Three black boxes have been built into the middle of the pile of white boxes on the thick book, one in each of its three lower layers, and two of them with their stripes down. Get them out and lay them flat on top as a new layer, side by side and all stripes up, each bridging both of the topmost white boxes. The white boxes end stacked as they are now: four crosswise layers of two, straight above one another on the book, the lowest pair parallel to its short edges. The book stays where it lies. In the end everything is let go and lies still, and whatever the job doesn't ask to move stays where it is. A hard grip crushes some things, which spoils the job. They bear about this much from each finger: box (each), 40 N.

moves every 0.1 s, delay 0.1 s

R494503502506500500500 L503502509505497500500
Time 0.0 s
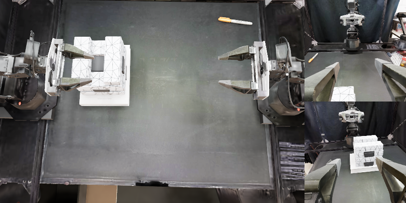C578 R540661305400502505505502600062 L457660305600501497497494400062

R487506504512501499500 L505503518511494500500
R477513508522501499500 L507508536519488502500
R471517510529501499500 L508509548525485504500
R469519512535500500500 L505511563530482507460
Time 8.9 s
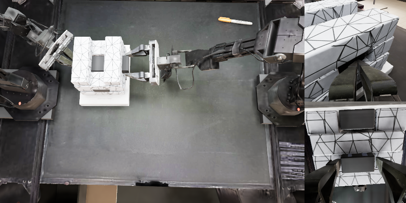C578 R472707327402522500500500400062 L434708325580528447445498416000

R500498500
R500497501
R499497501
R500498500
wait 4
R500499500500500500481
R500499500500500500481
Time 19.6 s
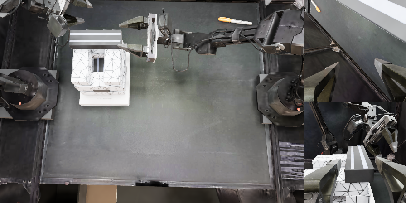C578 R472683341401483502502497600062 L445691367574566515442573465061

R530555480504500485500 L566440493514500481500
R522564478502500485500 L565443482509500480500
R516568476500500485500 L564445475505500480500
R509567478497500486500 L563452464501499482500
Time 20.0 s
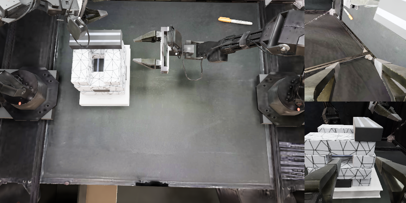C578 R481701335400500502502492600062 L467675362586547522458588477061

R504561481496500488500 L562458457497499483500
R499549486495500490500 L558474448493498487500
R496540488495499492500 L552486443490497492500
R492523493496499495500 L543503439490496499500
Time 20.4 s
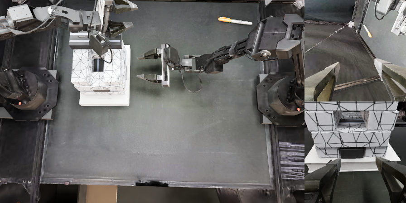C578 R482721329401515501501497600062 L486667345592534521472592473061

R488510496497500498500 L535512439491496503500
R490503499 L522507459493497503500
R490501499 L513516460494496508500
R489500500 L508528455494494512500
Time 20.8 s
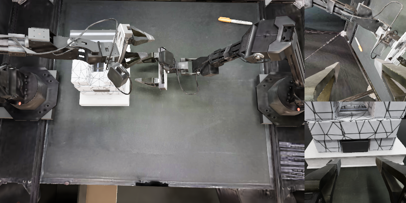C578 R480725328402518501501499600062 L495673326589541521467588465061

R492499499 L502540442498496518500
R494499499 L495543440501498520500
R497499500 L484545448505498523500
R497500499 L476545453508499526500
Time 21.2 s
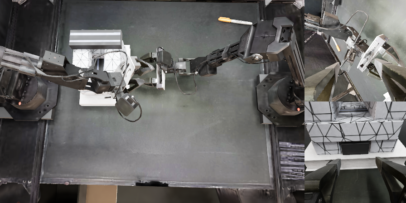C578 R478725328402518501501499600062 L492691308575562525448578464061

R497499499 L467544459513500529500
R497499499 L460542462515501530500
R498499500 L455536471519502531500
L453530479521503531500
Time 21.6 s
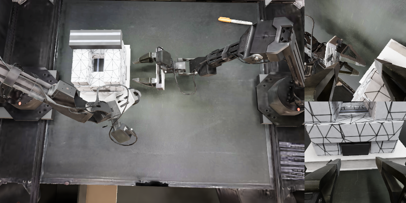C578 R478725328402518501501500600062 L477709296547579538421558478061

L454520487523503531500
L455513493523504531500
L462503499522504527500
L468498502520503524500
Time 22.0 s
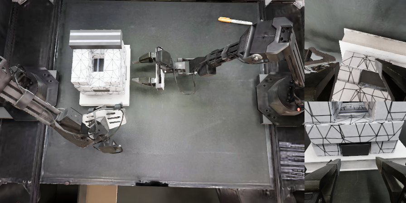C578 R478725328402518501501500600062 L459718294518577561404526495061

L478493504517502519500
L485491505513502515500
L493491506508502508500
L499492506505502504500
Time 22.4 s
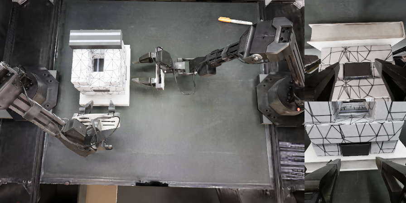C578 R478725328402518501501500600062 L450718297502565576400502501061

L502493507
L502495509
L502495507
L503495504
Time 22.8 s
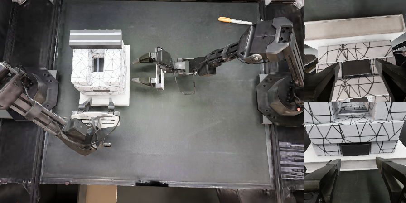C578 R478725328402518501501500600062 L450717300501563578400499502061

L503494501
L503494500
L502494500
L503494500
L503495500
L502497499
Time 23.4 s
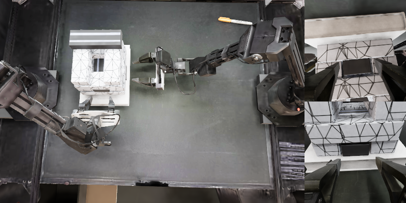C578 R478725328402518501501500600062 L450716300501563578400499502061

L501498500
L501498500
hold
hold
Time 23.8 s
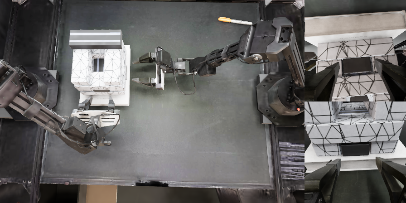C578 R478725328402518501501500600062 L451716301502563578400500502061

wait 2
L501499503
L500498506
L500498509
L498498511
L497500508
L497501504
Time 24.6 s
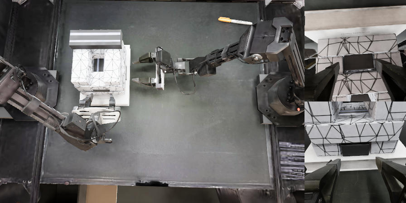C578 R478725328402518501501500600062 L451714303502563578400501502061

L497502503
L497502502
L497502502
L497502502
L498501501
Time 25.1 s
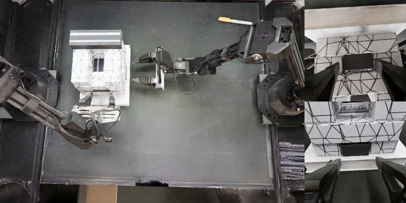C578 R478725328402518501501500600062 L451715303502563578400500502061

hold
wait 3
L500500502
L499500505
L500500508
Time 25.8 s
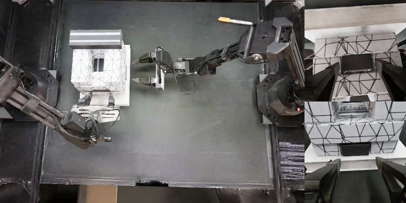C578 R478725328402518501501500600062 L451715304502563578400500503061

L500500510
L500500507
L500500503
L500501502500499500487
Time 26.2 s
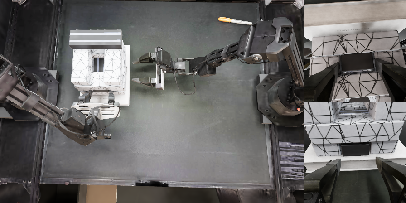C578 R478725328402518501501500600062 L451715306502563578400500502061

L500501501500499500487
L500500501500499500492
L500501501500500500494
L500500500500500499494
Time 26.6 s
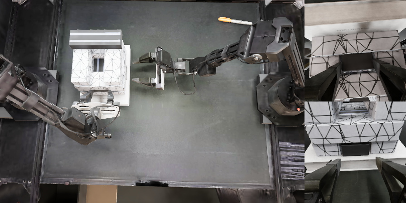C578 R478725328402518501501500600062 L451715307502563578400500502055

L500500500500500499494
L502501498500500500504
L503501495
L503502492500501500500
L503501487
L503501488
L503501486
L503501485
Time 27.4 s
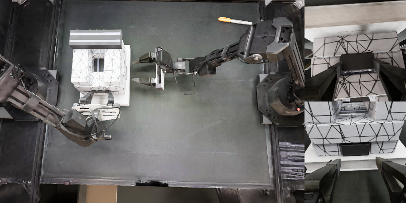C578 R478725328402518501501500600062 L451715305502563578400500502055

L503501487
L503501487
L503501486
L503501488500501499514
